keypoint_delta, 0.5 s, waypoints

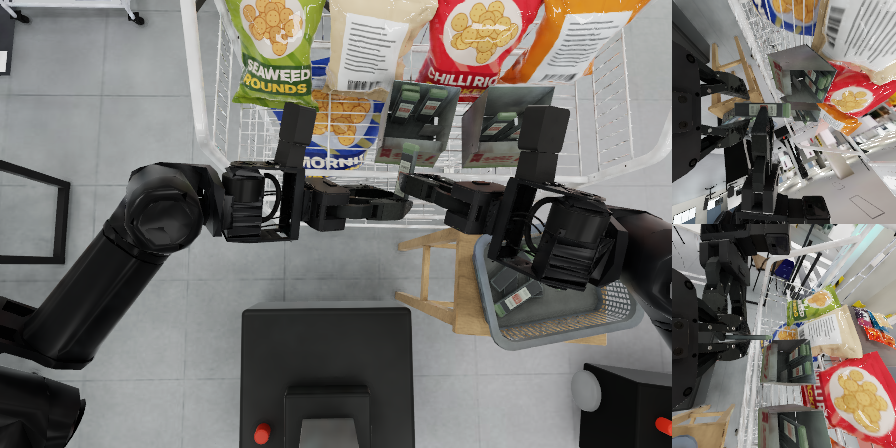R 128 571 134, -47 77 43, 87 48 11, 9. L 118 591 103, 86 49 12, 49 -76 -44, 43. Camera 697, 3 99 11, 100 -3 0

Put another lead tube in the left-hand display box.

R500500500509504501492496499 L501499501487519510510482489
